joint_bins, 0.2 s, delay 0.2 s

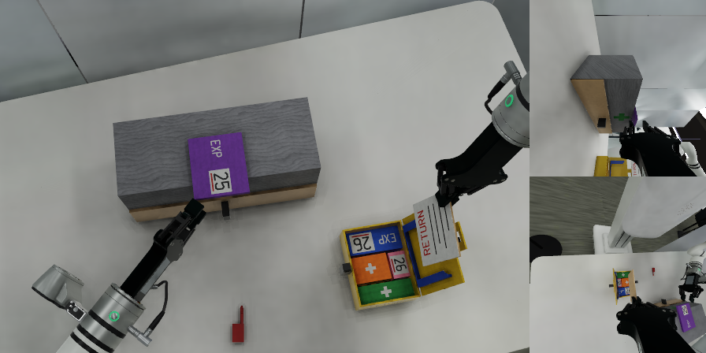R joints 67 57 -157 -57 -46 -81 12, 328 -232 211, -21 34 -92, 10 94 32, 3. L joints -22 -107 158 29 145 -70 73, 400 84 130, 67 -74 0, 0 0 100, 26. Camera 164 37 900, 33 -7 -94, -22 -98 0

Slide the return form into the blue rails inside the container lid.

129 129 127 128 126 127 128 0 128 128 128 128 128 128 128 107
